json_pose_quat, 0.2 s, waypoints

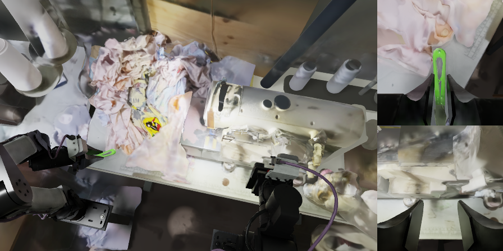R 220 -272 167, 92 1 -40, 1 -100 -1, 50. L 188 258 47, 48 -77 -41, -86 -51 -4, 18. Camera 7 -95 867, 39 9 -91, 21 -98 0
{"right": {"position": [0.220, -0.272, 0.167], "rotation": [0.007, -0.836, -0.002, -0.548], "gripper": 0.050}, "left": {"position": [0.188, 0.258, 0.047], "rotation": [0.253, 0.724, -0.424, 0.481], "gripper": 0.018}}

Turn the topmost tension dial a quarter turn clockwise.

{"right": {"position": [0.220, -0.272, 0.166], "rotation": [0.007, -0.838, -0.004, -0.546], "gripper": 0.051}, "left": {"position": [0.173, 0.244, 0.046], "rotation": [0.291, 0.732, -0.399, 0.470], "gripper": 0.000}}
